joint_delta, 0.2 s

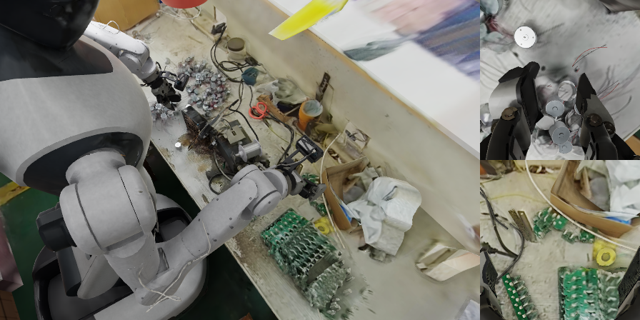R joints -88 -79 93 -125 -78 -3 64, 459 -249 229, 80 10 -59, 14 -99 2, 121. L joints 118 -18 -82 -111 45 -14 -29, 258 349 59, 30 -29 -91, -69 -73 0, 32. Camera 97 -507 985, 25 45 -86, 87 -49 -1

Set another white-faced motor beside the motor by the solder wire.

L502483488494455548465499
